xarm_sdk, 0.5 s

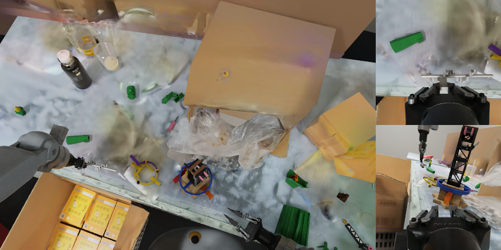R 213 -109 59, 59 78 -19, 80 -55 23, 23. L 399 413 84, 6 -9 -99, -28 -96 7, 16. Camera 151 36 1158, 34 -1 -94, -4 -100 0
right.set_servo_cartesian([212.6, -109.2, 58.5, 129.6, -72.5, 104.8])
right.set_gripper_position(193)
left.set_servo_cartesian([399.2, 413.0, 84.3, 175.8, -4.8, -15.9])
left.set_gripper_position(132)

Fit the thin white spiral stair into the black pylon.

right.set_servo_cartesian([212.4, -109.1, 58.4, 129.8, -72.5, 104.6])
right.set_gripper_position(197)
left.set_servo_cartesian([375.5, 358.2, 94.9, 164.5, -5.1, -8.4])
left.set_gripper_position(0)
